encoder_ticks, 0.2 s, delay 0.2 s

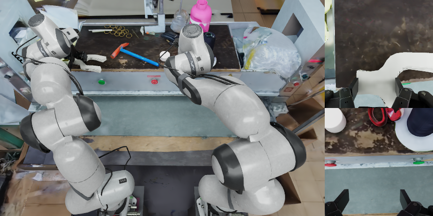R joints -9 -8 26 -117 -3 126 19, 573 -94 426, 29 -2 -96, -3 -100 2, 88. L joints 20 15 3 -92 -12 122 33, 673 487 409, 31 -5 -95, -11 -99 2, 64. Camera -108 -1 1203, 51 2 -86, 1 -100 -2
1942,1962,2339,712,2009,3487,2264,88,2271,2222,2083,1001,1910,3439,2425,64

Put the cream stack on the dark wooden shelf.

1949,1897,2314,660,2061,3495,2201,88,2259,2379,2092,1223,1939,3364,2370,25
